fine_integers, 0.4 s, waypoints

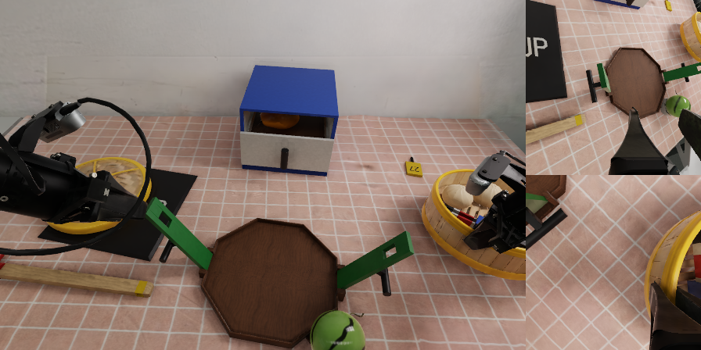R 320 -318 95, 19 27 -94, 68 -73 -7, 7. L 275 199 217, 35 -58 -74, -36 -81 46, 44. Camera 15 33 510, 74 -1 -67, -1 -100 1
31982,-31804,9496,-27275,-10592,-4065,710,27489,19887,21716,24726,-3423,6080,4424

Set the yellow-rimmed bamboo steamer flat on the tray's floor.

30965,-21332,23628,-26737,-12356,-5499,0,27485,19886,21734,24724,-3432,6103,4488
